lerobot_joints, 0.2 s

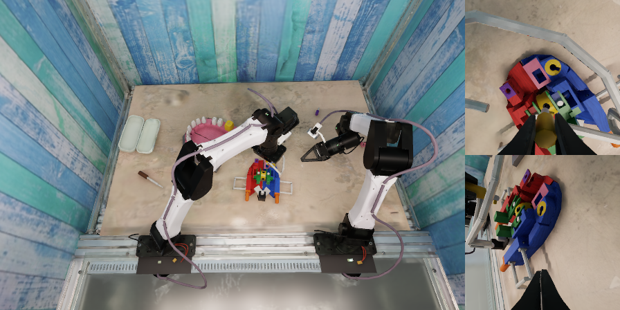R joints -6 116 73 -73 -56 -57, 295 -196 76, -16 85 -50, 49 -37 -79, 0. L joints -53 123 115 -71 -2 -13, 280 -57 119, 13 -12 -98, -63 -77 1, 16. Camera -176 59 924, 50 1 -86, -1 -100 -2
{"right_j1.pos": -6.4, "right_j2.pos": 116.5, "right_j3.pos": 72.9, "right_j4.pos": -73.3, "right_j5.pos": -56.1, "right_j6.pos": -56.6, "right_grip.pos": 0, "left_j1.pos": -53.3, "left_j2.pos": 123.2, "left_j3.pos": 114.6, "left_j4.pos": -71.4, "left_j5.pos": -1.6, "left_j6.pos": -13.1, "left_grip.pos": 17}

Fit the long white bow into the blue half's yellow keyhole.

{"right_j1.pos": -6.4, "right_j2.pos": 116.5, "right_j3.pos": 72.9, "right_j4.pos": -73.3, "right_j5.pos": -56.1, "right_j6.pos": -56.6, "right_grip.pos": 0, "left_j1.pos": -54.3, "left_j2.pos": 126.0, "left_j3.pos": 115.8, "left_j4.pos": -64.5, "left_j5.pos": -3.1, "left_j6.pos": -11.3, "left_grip.pos": 0}
